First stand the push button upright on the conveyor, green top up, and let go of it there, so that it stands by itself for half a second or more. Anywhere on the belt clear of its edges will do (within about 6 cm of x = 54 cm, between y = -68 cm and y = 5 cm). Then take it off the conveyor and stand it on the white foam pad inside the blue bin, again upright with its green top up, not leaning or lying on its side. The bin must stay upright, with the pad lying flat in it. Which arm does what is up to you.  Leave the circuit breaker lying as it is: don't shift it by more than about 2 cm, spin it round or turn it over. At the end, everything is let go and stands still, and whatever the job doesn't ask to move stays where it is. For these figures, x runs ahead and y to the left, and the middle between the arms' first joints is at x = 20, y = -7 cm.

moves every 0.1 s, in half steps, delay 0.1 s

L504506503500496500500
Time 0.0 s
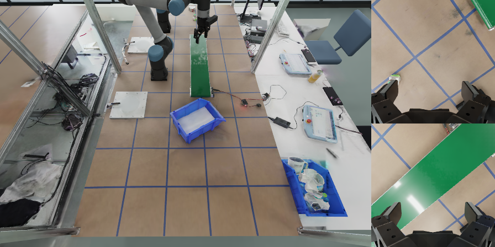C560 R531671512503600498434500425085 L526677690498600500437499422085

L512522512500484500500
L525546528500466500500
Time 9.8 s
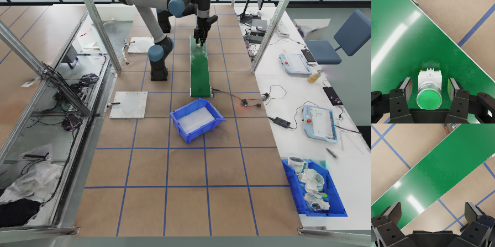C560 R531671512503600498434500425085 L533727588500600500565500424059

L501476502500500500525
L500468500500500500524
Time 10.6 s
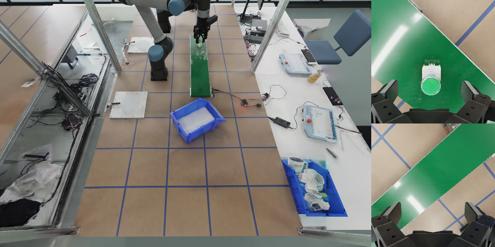C560 R531671512503600498434500425085 L533717588500600501565501424084

L502490499
L502496499
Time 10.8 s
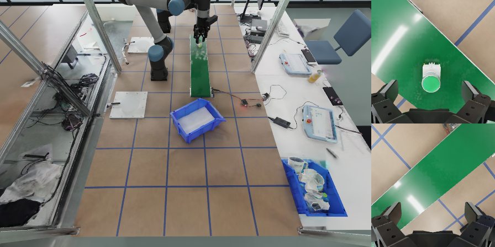C560 R531671512503600498434500425085 L533716588500600500565501424084

L502496499
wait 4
L513484531500498500500
L539454617500488500500
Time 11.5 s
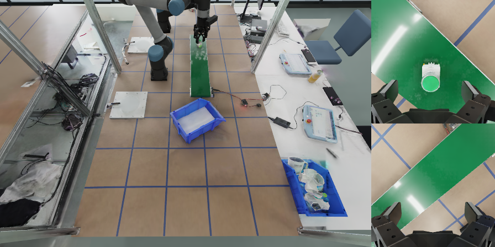C560 R531671512503600498434500425085 L533715589500600500566500425084

L556418724500476500500
L547402804500466500500
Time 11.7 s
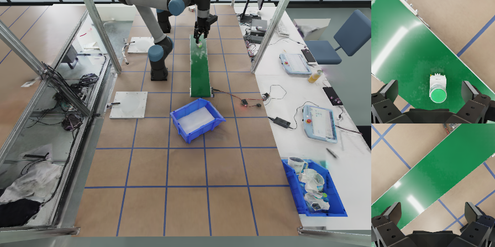C560 R531671512503600498434500425085 L539709607500600500570500429084

L521436710500478500500
L492450702500478500500
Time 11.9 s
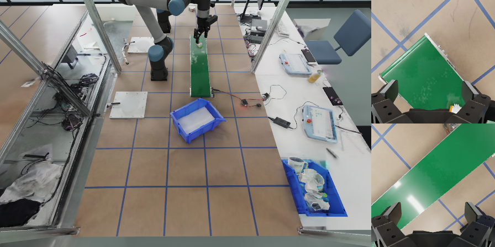C560 R531671512503600498434500425085 L542700633500600500577500437084

L473462689500480500500
L466462690499478498500
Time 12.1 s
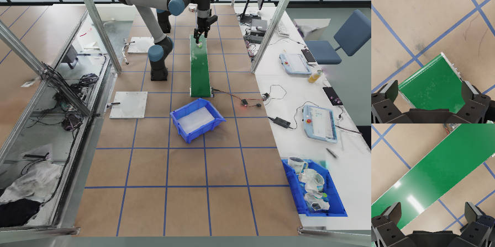C560 R531671512503600498434500425085 L540697650500600500581500441084

L480486586500490500500
L493498521
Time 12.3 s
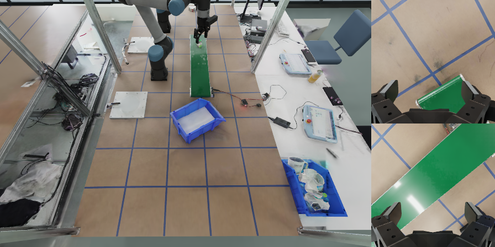C560 R530671512503600498434500425085 L537694660501600500584499445084

hold
hold
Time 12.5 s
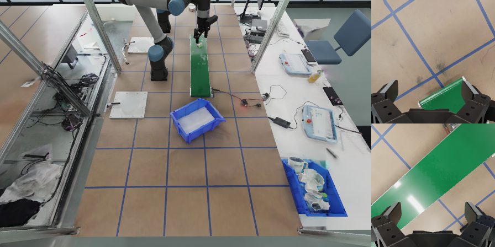C560 R530671512503600498434500425085 L537695661500600500584500445084

hold
R505504506500494500500
R520518528500480500500
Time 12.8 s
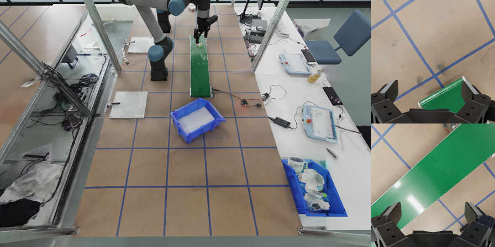C560 R531671512503600498435500424085 L537695661500600500584500445084

R541540560501458502500
R556562597501436502500
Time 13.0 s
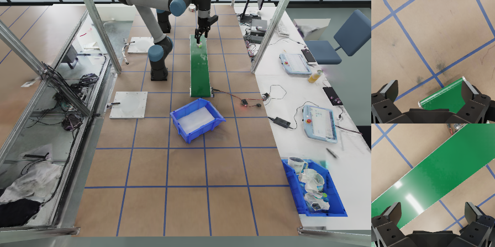C560 R534674517503600498443500418085 L537695661500600500584500445084

R560580631501418502500
R551594662501406502500
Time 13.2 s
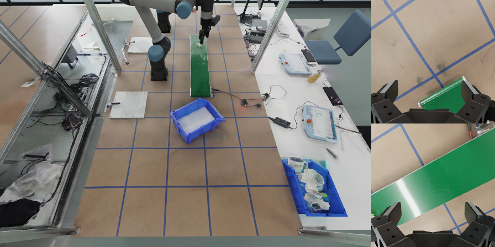C560 R539681528502600499465500406085 L537695661500600500584500445084

R532606687499400503500
R508612699499400503500
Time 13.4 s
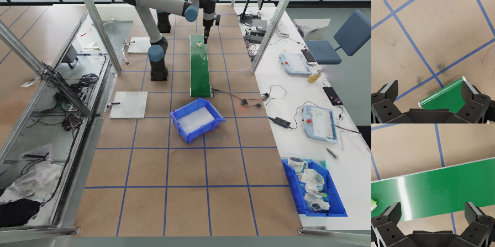C560 R543690544502600500496500400085 L537695661500600500584500445084

R481612698499402503500
R461606684501410502500
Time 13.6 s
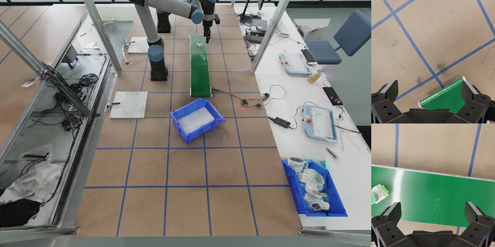C560 R542700563501600500528499404085 L537695661500600500584500445084

R449594659501422502500
R450574620501442502500
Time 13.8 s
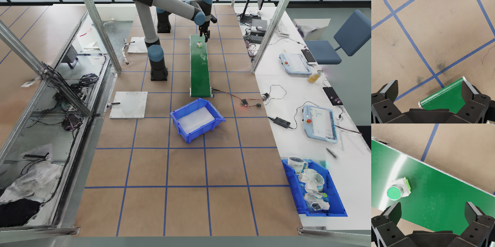C560 R538710579501600500552500415085 L537695661500600500584500445084

R465546575501464502500
R483520533500484500500
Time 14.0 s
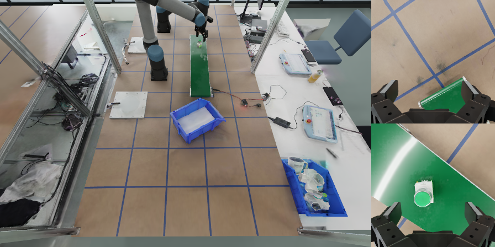C560 R534715587500600500564500423085 L537695661500600500584500445084

R495506509
hold
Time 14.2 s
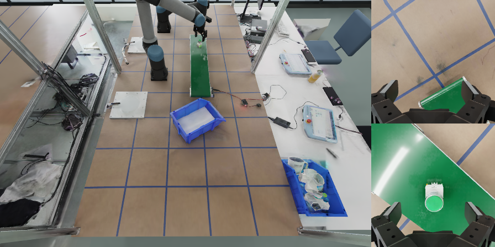C560 R533715588500600500565500424085 L537695661500600500584500445084

hold
hold
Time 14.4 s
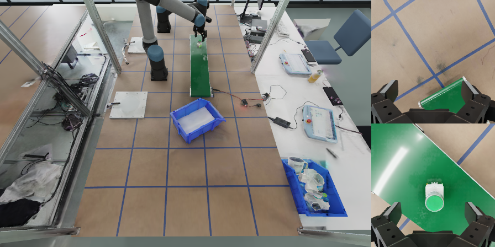C560 R533715588500600500565500424085 L537695661500600500584500445084

R503512501
R503524501
R502532499
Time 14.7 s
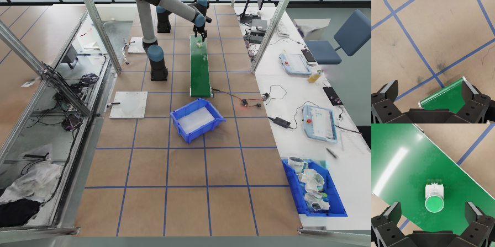C560 R533717588500600500565500424085 L537695661500600500584500445084

R502532499
R502532499
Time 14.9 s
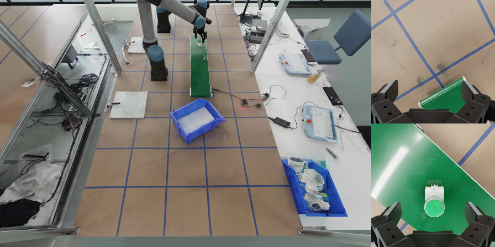C560 R533720588500600500565500424085 L537695661500600500584500445084

R504534500
R504532498
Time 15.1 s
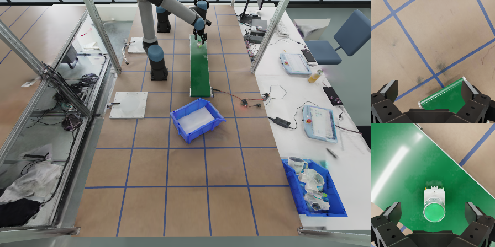C560 R533723588500600500565500424085 L537695661500600500584500445084

R504530498
R502520499
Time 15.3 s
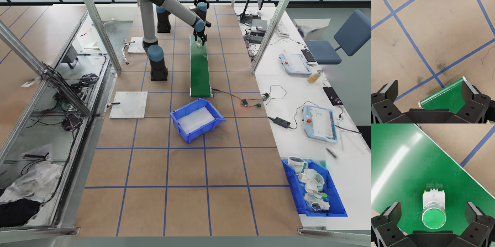C560 R534726588500600500565500424085 L537695661500600500584500445084

R502512499
R502506499
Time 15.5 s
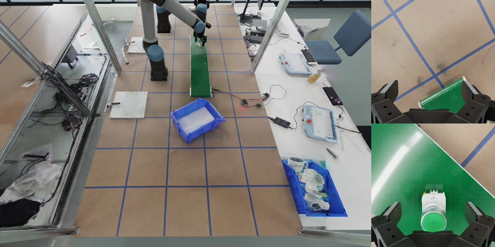C560 R534727588500600500565500424085 L537695661500600500584500445084

R500504500500502500460
R500502500500502500460
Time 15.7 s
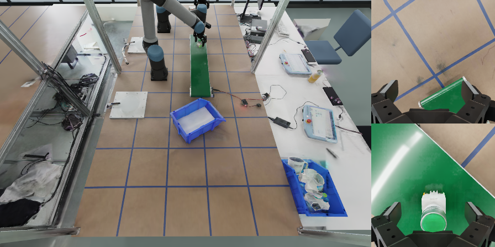C560 R534727588500600500565500424084 L537695661500600500584500445084

R500500500500502500460
R502500499500500500460
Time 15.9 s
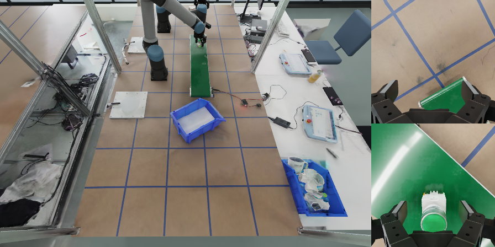C560 R534727588500600500565500424055 L537695661500600500584500445084

R502500499500500500460
R502498499500500500460
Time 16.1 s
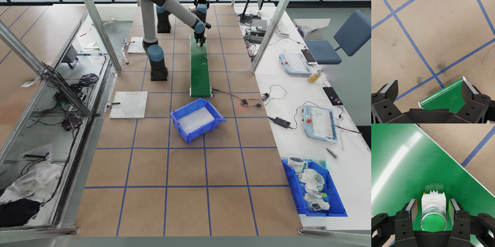C560 R534727588500600500565500424031 L537695661500600500584500445084

R500498500500500500469
R500498500500500500472
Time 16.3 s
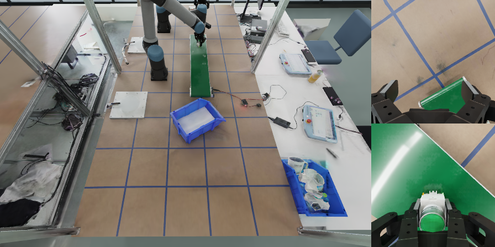C560 R534727588500600500565500424028 L537695661500600500584500445084

R502486499500500500472
R502474499500500500472
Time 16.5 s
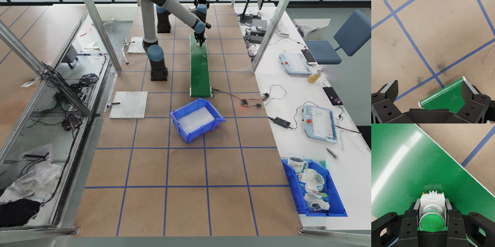C560 R534727588500600500565500424028 L537695661500600500584500445084

R502466499
R500464500
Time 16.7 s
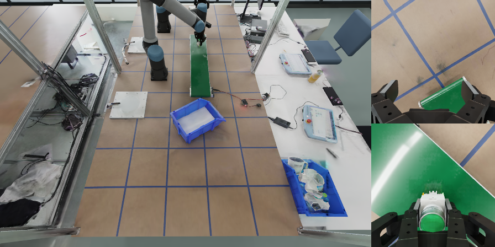C560 R534724588500600500565500424028 L537695661500600500584500445084

R501464502
R503462501
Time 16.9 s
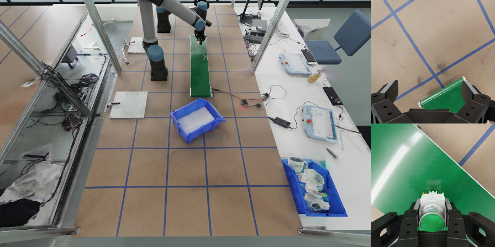C560 R533721588500600500565500424028 L537695661500600500584500445084

R503468501
R503480501
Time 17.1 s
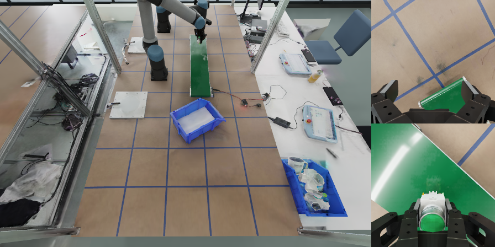C560 R534718588500600500565500424028 L537695661500600500584500445084

R501490502
R501496502
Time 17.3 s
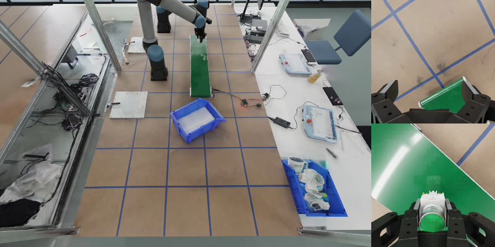C560 R534718588500600500565500424028 L537695661500600500584500445084

R501496502
R503496501
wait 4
R506498495
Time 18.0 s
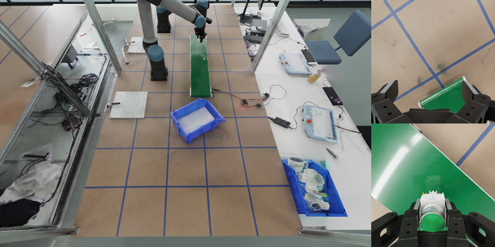C560 R534717588500600500565500424028 L537695661500600500584500445084

R523496480500508500490
R548494457500516500490
R575492430500524500490
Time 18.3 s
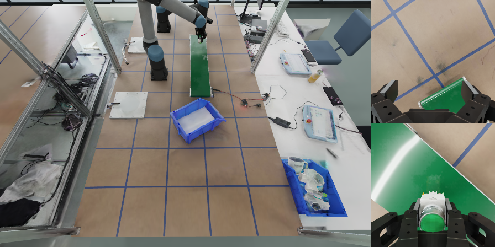C560 R538717584500600500561500421028 L537695661500600500584500445084

R595490402500532500490
R609488373500538500490
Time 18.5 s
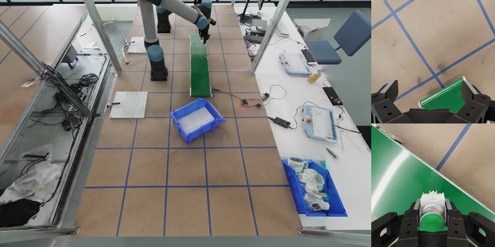C560 R546715576500600500554500416028 L537695661500600500584500445084

R617486343501546502490
R618486313501550502490
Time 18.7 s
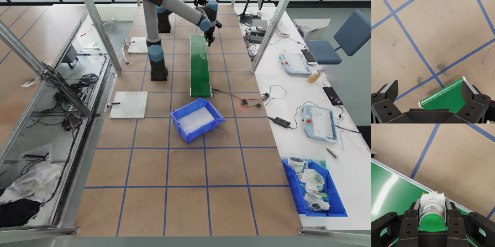C560 R557714563501600500542500409028 L537695661500600500584500445084

R610484284501554502490
R597484257500558500490
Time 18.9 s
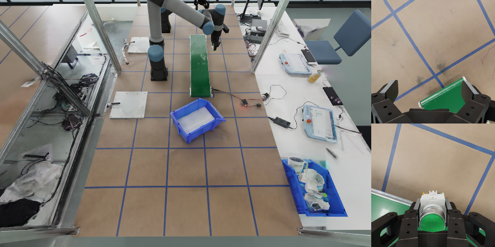C560 R567712544500600500526500403028 L537695661500600500584500445084

R576482231501560502490
R551482212501564502490
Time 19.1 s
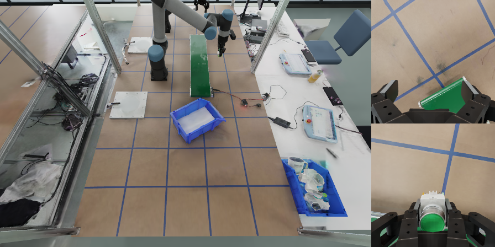C560 R574710526501600500512500401028 L537695661500600500584500445084

R519482199501564502490
R487484192500564500490
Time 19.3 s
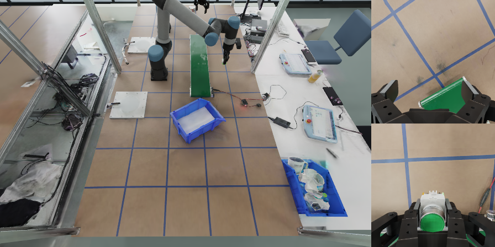C560 R578708492500600500486500401028 L537695661500600500584500445084

R452484194500564500490
R422484204501562502490
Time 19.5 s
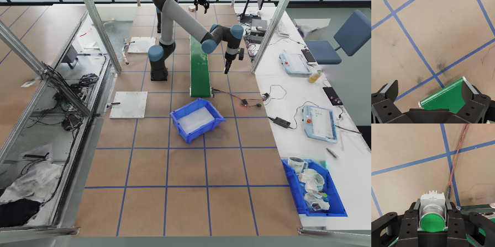C560 R575706464501600500466500406028 L537695661500600500584500445084

R394484220501560502490
R373486241501556502490
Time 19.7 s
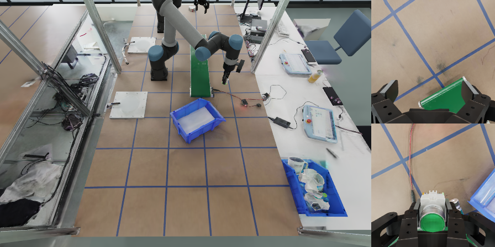C560 R566704437500600500449500414028 L537695661500600500584500445084

R359488266500554500490
R351492297501550502490
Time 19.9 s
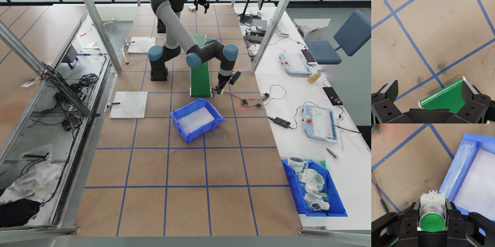C560 R554702415500600500435500424028 L537695661500600500584500445084

R354494329501544502490
R363494362501538502490
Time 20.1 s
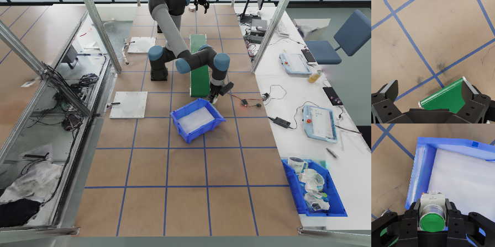C560 R540701398500600500424500435028 L537695661500600500584500445084

R383496393500530500490
R409498424502522499490
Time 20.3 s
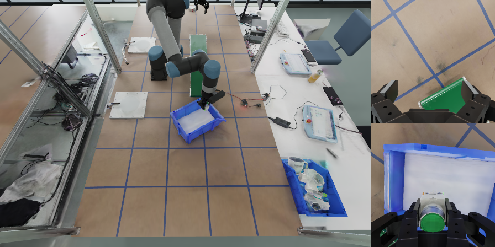C560 R528700387500600499418500443028 L537695661500600500584500445084

R444502454502512499490
R475504481502506499490
